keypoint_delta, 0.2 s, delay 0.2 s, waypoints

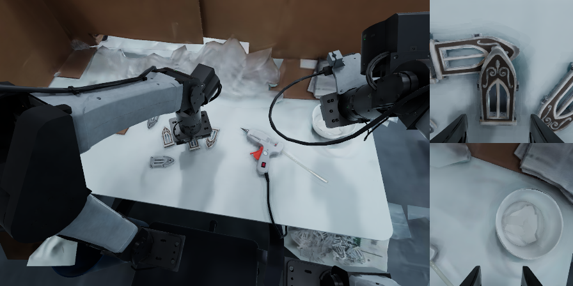R 241 388 266, 10 86 50, 97 -19 13, 31. L -113 508 276, -14 98 13, 95 9 28, 48. Camera 556, -8 89 45, 100 9 0

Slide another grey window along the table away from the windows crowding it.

R500500500496501499505499501 L497511499507501499497501498
